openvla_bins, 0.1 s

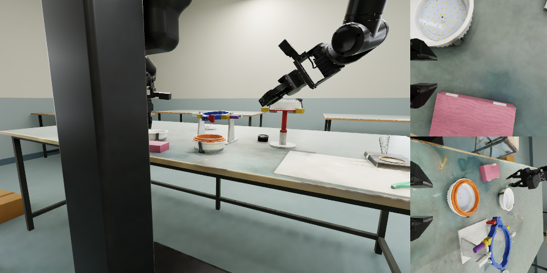R 216 -123 725, -65 48 60, 62 -14 78, 39. L -281 -43 974, 1 96 27, -16 27 -95, 32. Camera 212, 0 -98 -18

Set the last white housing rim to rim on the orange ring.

128 128 128 128 128 128 95 128 127 133 130 126 127 76
